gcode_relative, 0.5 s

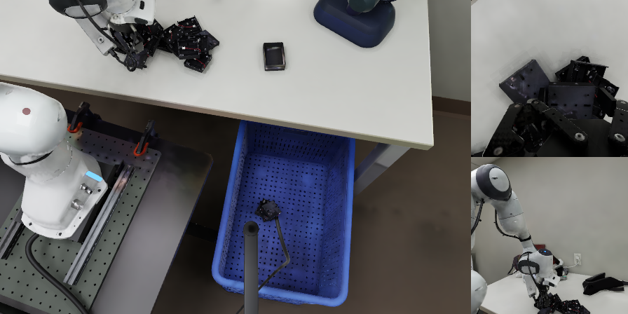R 420 36 42, 17 28 -94, 50 80 33, 78. Camera -152 -481 831, 37 12 -92, 30 -95 0

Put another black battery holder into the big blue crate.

G91 G1 X-0.2 Y-0.6 Z1.7 A0.1 B0.3 C0.0 S33.6
